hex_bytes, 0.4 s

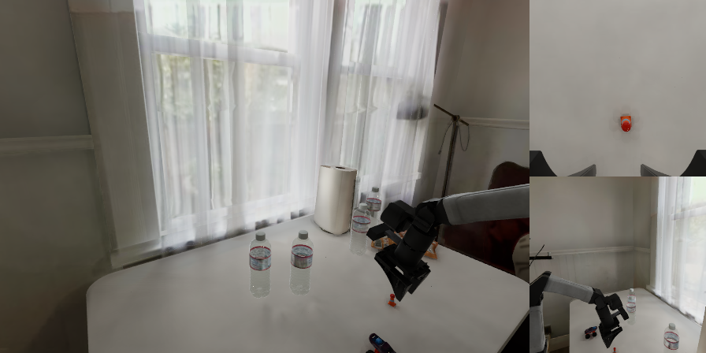R 376 480 563, -14 96 26, 86 -1 51, 49. Camera 551, 0 28 96, 100 -1 0

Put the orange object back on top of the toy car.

82284E8128187EE7ED597
